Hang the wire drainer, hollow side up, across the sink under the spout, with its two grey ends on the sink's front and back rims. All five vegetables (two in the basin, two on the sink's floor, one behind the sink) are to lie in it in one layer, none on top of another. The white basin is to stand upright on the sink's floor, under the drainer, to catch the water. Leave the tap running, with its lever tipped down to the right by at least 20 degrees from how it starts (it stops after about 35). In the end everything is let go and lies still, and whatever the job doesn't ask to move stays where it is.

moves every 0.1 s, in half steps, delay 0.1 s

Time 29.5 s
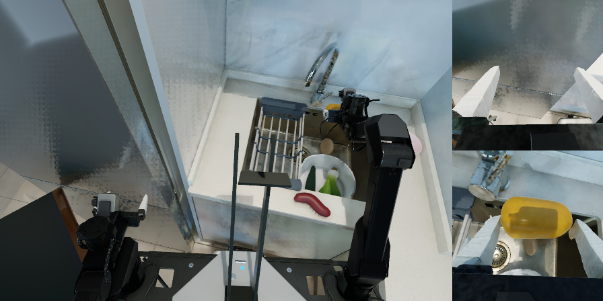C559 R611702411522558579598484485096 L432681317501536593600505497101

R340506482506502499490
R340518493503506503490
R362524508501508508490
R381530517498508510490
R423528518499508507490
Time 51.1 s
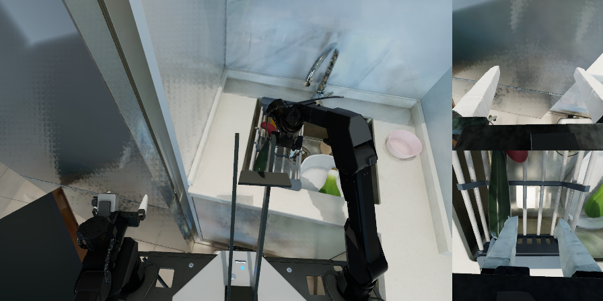C559 R564711369507599516597497474051 L432681317501536593600505497101

R651508465514510496500
R642532467515508494500
R635552470514508492500
R623574471513508490500
R616592471510506489500
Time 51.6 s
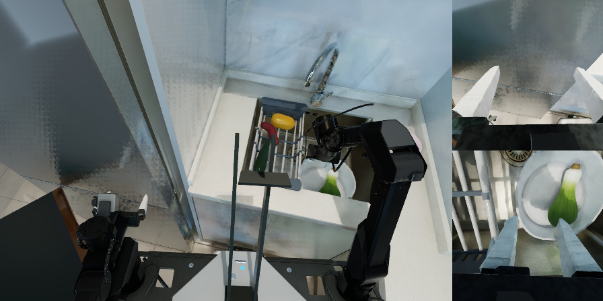C559 R597721364514595528595495470051 L432681317501536593600505497101

R603608475506504489500
R595622478502504488500
R571620487497502493500
R551614491494502496500
R527584497
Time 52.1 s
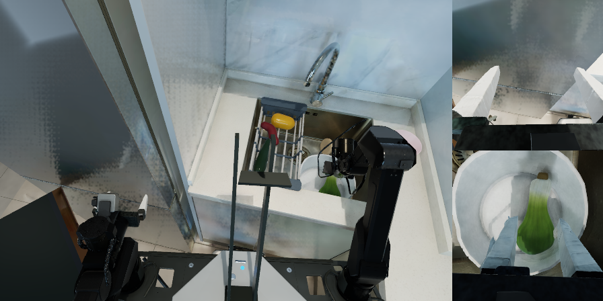C559 R616744364522591535594489469051 L432681317501536593600505497101

R512560497
R504532498
R502512504
hold
R500498504
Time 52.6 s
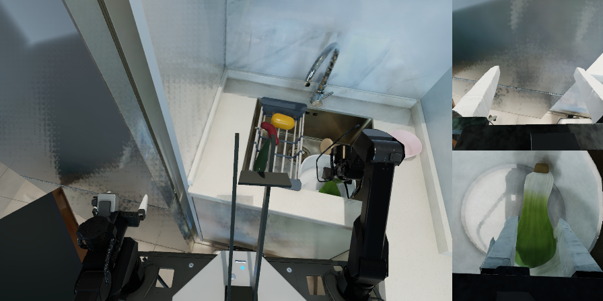C559 R618752363522592532594488469051 L432681317501536593600505497101

hold
hold
hold
hold
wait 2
R503508501500502500518
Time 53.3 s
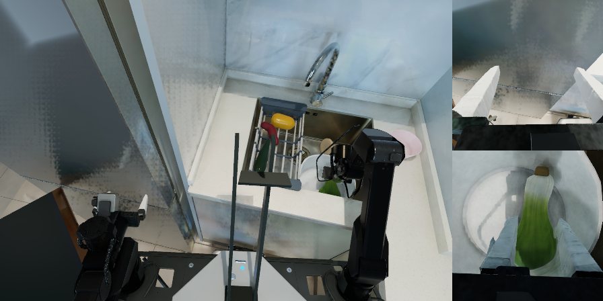C559 R618751363522592532594489469051 L432681317501536593600505497101

R503516503500502500518
R506534508500500500509
R509550511
R510554509
R509552505
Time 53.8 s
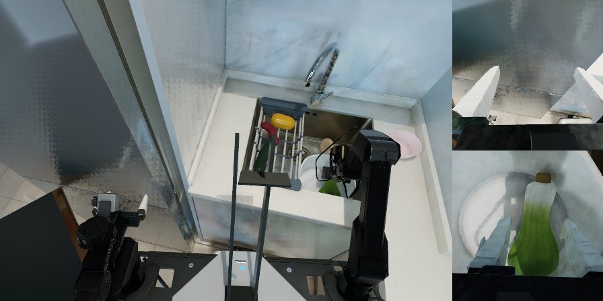C559 R619758366522592533594489468068 L432681317501536593600505497101

R505538502
R505526502
R502514499
R500506500
hold
